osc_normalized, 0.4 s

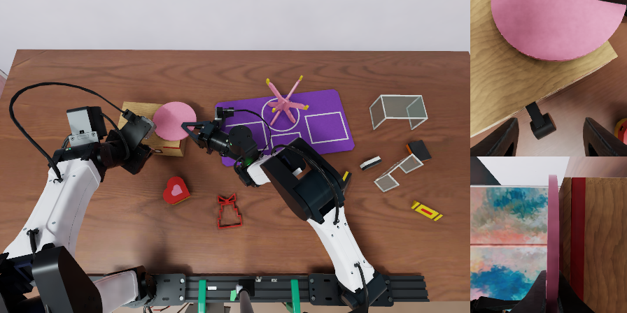R 422 166 86, 45 89 -2, -2 -2 -100, 5. L 342 268 120, 47 -25 -84, -55 -83 -6, 44. Camera 67 36 793, 35 -1 -94, 0 -100 1

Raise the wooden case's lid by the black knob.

[0.001, -0.001, 0.006, 0.000, 0.000, 0.000, 1.00, -0.152, 0.015, -0.013, -0.083, -0.089, 0.453, 0.06]
